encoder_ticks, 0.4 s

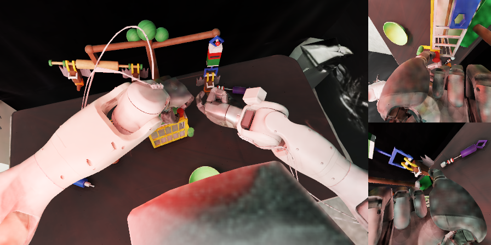R joints 28 -43 56 110 128 -13 25, 504 -143 177, 94 -11 -32, -13 -99 -4, 42, tips -47 -71 200, -43 -120 199, -23 -78 100, -3 -80 92, 15 -86 82. L joints 92 -32 0 95 -110 35 -2, 451 -26 199, 0 0 -100, 76 -65 1, 15, tips -39 89 191, -40 114 194, -19 78 98, 0 79 93, 19 85 82. Camera 190 34 806, 35 -10 -93, -27 -96 0
2363,1555,2686,3299,3510,1897,2330,42,-47,-71,200,-43,-120,199,-23,-78,100,-3,-80,92,15,-86,82,3093,1688,2053,3129,795,2445,2024,15,-39,89,191,-40,114,194,-19,78,98,0,79,93,19,85,82

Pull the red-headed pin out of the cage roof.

2363,1555,2686,3299,3510,1897,2330,44,-47,-71,200,-43,-119,199,-23,-78,100,-3,-80,92,15,-86,82,3116,1684,2066,3140,817,2471,2026,0,-39,89,191,-40,114,194,-19,78,98,0,79,93,19,85,82
